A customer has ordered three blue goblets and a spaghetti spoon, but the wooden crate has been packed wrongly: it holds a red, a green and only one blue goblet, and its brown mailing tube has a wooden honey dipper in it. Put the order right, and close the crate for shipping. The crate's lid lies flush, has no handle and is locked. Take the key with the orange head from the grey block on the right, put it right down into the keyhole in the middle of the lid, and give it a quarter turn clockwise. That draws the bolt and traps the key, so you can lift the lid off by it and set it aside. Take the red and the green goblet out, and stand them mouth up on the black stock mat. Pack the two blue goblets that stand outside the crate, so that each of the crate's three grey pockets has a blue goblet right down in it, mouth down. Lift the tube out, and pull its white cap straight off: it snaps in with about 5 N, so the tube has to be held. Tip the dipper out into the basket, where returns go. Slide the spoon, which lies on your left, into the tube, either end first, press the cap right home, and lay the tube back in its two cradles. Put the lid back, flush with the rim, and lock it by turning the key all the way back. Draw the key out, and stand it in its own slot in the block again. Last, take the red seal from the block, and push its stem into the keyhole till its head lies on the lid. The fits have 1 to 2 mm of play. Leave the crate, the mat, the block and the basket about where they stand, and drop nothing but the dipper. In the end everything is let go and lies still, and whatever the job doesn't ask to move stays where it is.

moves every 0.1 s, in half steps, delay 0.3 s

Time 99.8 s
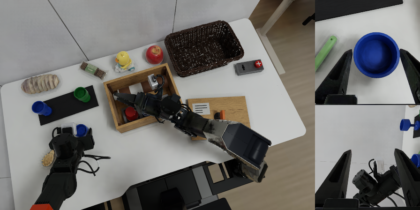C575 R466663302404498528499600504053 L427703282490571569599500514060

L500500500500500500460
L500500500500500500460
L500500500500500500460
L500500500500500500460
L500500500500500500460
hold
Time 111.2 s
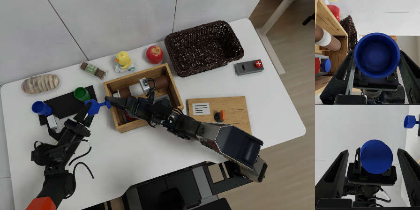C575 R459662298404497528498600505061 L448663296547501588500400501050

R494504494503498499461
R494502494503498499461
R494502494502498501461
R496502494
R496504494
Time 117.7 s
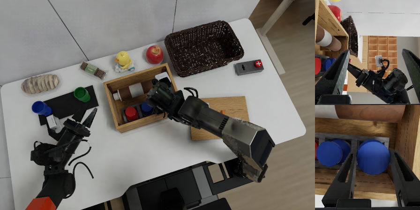C575 R505690311478583551592501539039 L448663296547502588500400502068

R497506495
R499504497
hold
hold
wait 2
R501504498
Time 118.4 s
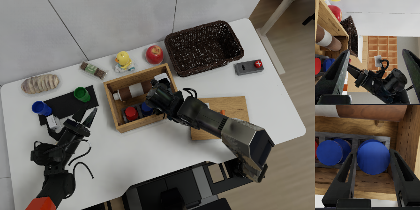C575 R505690310478583551592500539039 L448663296547502588500400502068

R499508496
R499512496
R499512496
R501518498
R500520500
R500518500
R500514500
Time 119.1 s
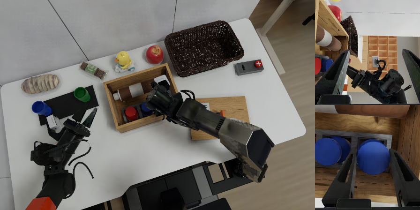C575 R505694310479584550592500539039 L448663296547502588500400502068

R500512500
R500514500
R500512500
R500510500
R497510501
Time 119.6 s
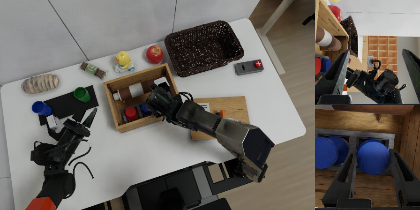C575 R505698310478584551592500539039 L448663296547502588500400502068

R497506501
R500504500
R500504500
R500504500
R500504500
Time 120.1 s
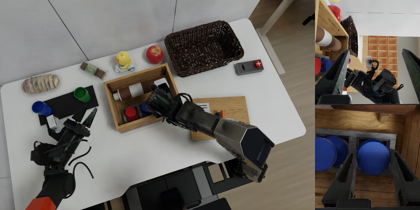C575 R504699310478583551592500539039 L448663296547502588500400502068

R500506500
R500504500
R500504500
R500504500
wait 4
R500504500501502498514
R500502500501502498508
R501502498499500497506
R500492500
R497486501
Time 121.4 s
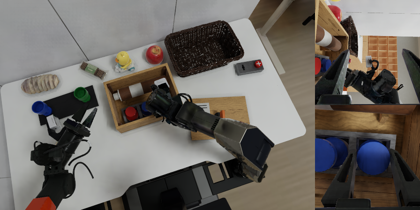C575 R504701310479584551592499539047 L448663296547502588500400502068

R500490500
R502482494
R504472489
R506452477
R508440469503498503500
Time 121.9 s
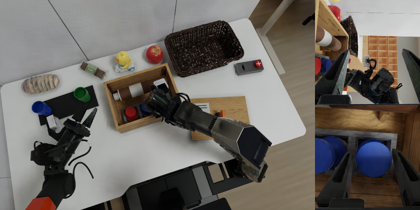C575 R505701309481584550592498539047 L448663296547502588500400502068

R482444467504496506500
R457454469504494506500
R435476472505490504500
R426496476506490502500
R426510476504492499500
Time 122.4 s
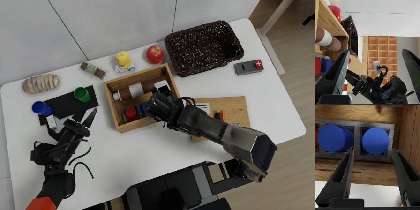C575 R503689303477583551591500540047 L448663296547502588500400502068

R435514474503492499500
R442514477503492499500
R454512481503494499500
R463512484
R471510486502498501500
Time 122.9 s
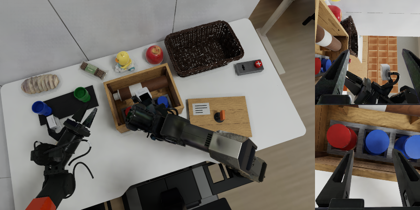C575 R487687297472580553588500547047 L448663296547502588500400502068

R478510491
R484508492500498500500
R485506493
R486506491500498500500
R486506491
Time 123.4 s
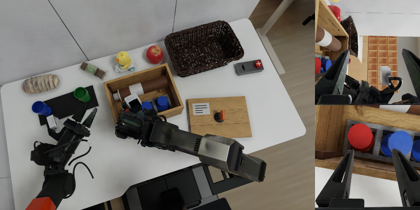C575 R480688294470579553587500549047 L448663296547502588500400502068

R486506491503498499500
R489506494
R493506496
R498504499
hold
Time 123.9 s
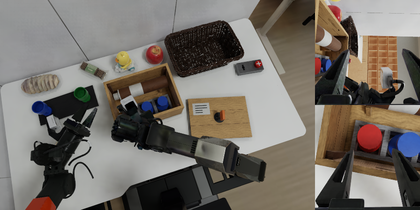C575 R477689292468578554586500550047 L448663296547502588500400502068

hold
hold
R498510506
R496516511
R494528519
R492536525498500499500
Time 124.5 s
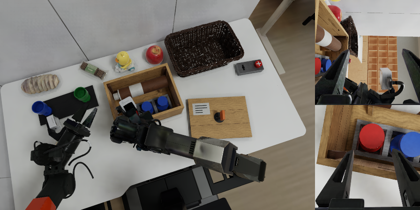C575 R477689292469578554586500550047 L448663296547502588500400502068

R497528522
R498524518
R496520518
R497518516
R499518516
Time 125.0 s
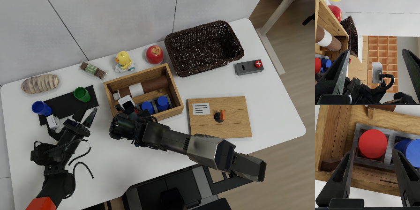C575 R475695296468578554586500550047 L448663296547502588500400502068

R498516514
R499516515
R498516514
R499514515
R498512512
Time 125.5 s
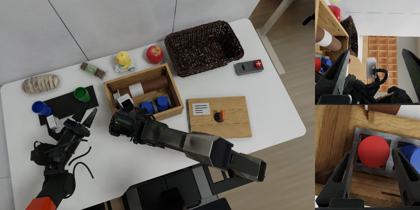C575 R474698298468578554586500550047 L448663296547502588500400502068

R501508509498500499460
R502504507498500499460
R502502507500500500461
R502502507500500500461
R502502507500500500461
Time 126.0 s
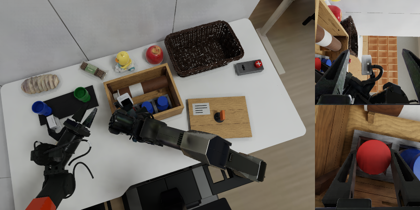C575 R473700299469579553586500550039 L448663296547502588500400502068

R503500505
R503500505
R503500505
R503502505
R501502503
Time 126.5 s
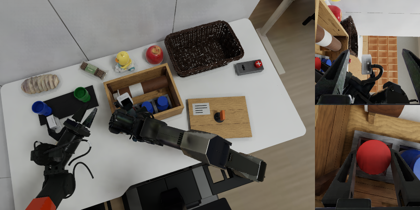C575 R473700299468579553586500551039 L448663296547502588500400502068

hold
hold
R501492503
R501484503
R499464502
R499444502501500504490
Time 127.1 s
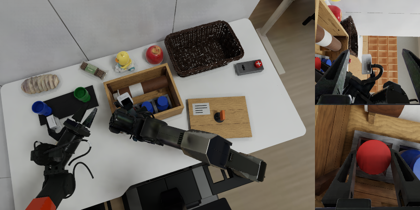C575 R473700299468579553586500551039 L448663296547502588500400502068

R506424502499500516490
R509412503495502528490
R508426501496502524490
R509418499497500528490
R509418492493498535490
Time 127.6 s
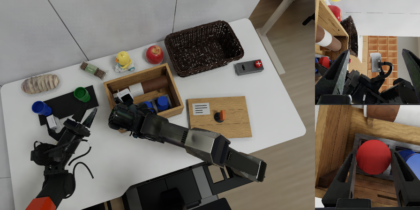C575 R474692301465579550586506550039 L448663296547502588500400502068

R511436493494500525490
R510436495495500528490
R501442492491498535490
R502450494488500538490
R499454496489502541490
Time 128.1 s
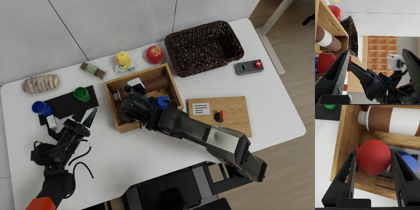C575 R476679302449572547583528548039 L448663296547502588500400502068

R498462493487502540490
R497468491488502538490
R496470492488502538490
R495470490488500538490
R496470492488500536490
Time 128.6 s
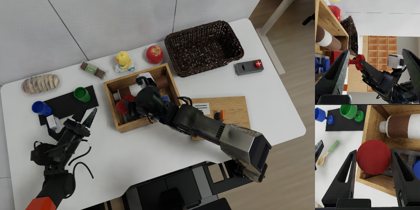C575 R474672303429557541570559540039 L448663296547502588500400502068

R494470492488500538490
R494472492488502538490
R494474492486502535490
R492476491486500535490
R492478493488500536490
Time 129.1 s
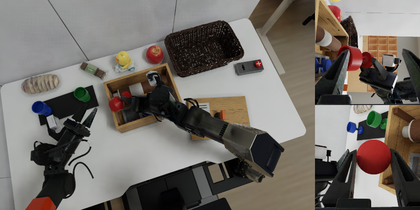C575 R472668304415536537548583529039 L448663296547502588500400502068

R492480491488500536490
R490482491486500535490
R485490489488498530490
R481498487490498524490
R480500485493498523490
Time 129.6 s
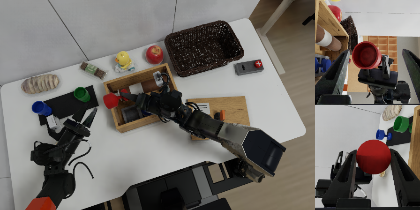C575 R471662304408511537518597517039 L448663296547502588500400502068

R477502480493496521490
R476504477494496517490
R480504479497496509490
R485502480499494504490
R491494482
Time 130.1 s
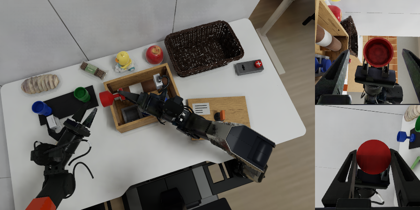C575 R468662304408495538499599510039 L448663296547502588500400502068

R493490483
R494490485
R494490485
R494494485
R497494491
R497496495
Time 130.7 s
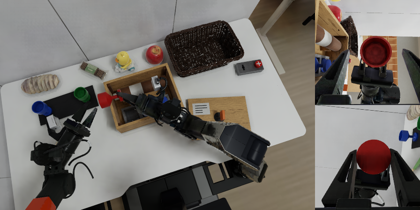C575 R467663303407495537498600510039 L448663296547502588500400502068

hold
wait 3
L507498504
L512496508503500499500
L523494512
L527496515
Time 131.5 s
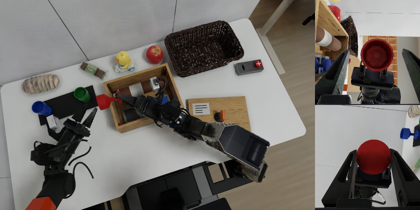C575 R466663302407494536498600510039 L448663296547501588500400502068

L527498513
L523498512501502498500
L520502509
L516504508
L517500506
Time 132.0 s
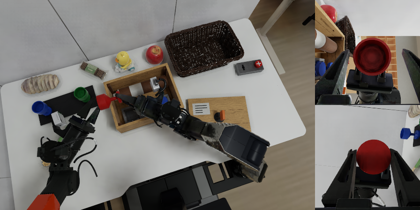C575 R466663302407494536498600510039 L453661299547500588499400500068

L513498504
L513498504
L513500504
L509502503498502499460
L504502501498502499460
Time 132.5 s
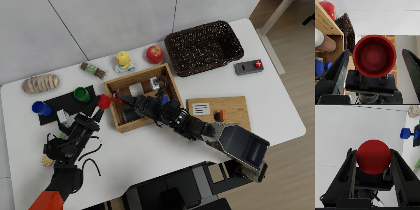C575 R466663302407494536498600510039 L456661300547499588499400500068

L502500501498500499460
L502498501501500498460
L502498501501500498460
L502500501500500500460
hold
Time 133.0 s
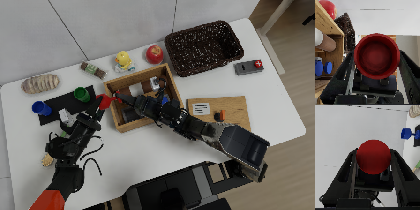C575 R466662302407494536497599510039 L457662300547500588499400501050

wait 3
R500500500500500500523
R500500500500500500523
R500500500500500500520
R500500500500502500505
hold
hold
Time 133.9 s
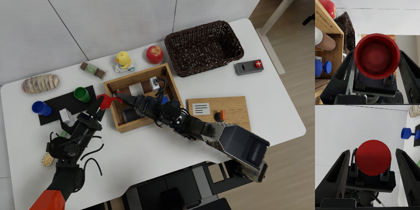C575 R466662302407494536497599510060 L458662300547500588499400501050

hold
L485498495
L474498489
L458504494498500508490
L450506498496500518490
